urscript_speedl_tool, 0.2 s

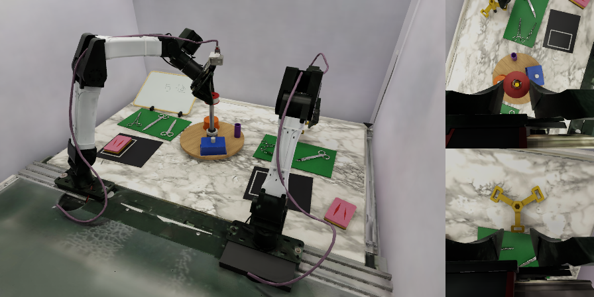R 315 595 983, 15 77 62, 97 1 -25, 66. L -38 466 951, 77 63 -7, -9 0 -100, 56. Camera 673, 0 59 80, 100 0 0

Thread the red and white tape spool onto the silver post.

speedl(in_tool([0.000, 0.000, 0.000, 0.00, 0.00, 0.00]), a=5) # right
rq_move(62) # right
speedl(in_tool([-0.028, 0.001, 0.019, 0.00, 0.00, 0.00]), a=5) # left
rq_move(211) # left
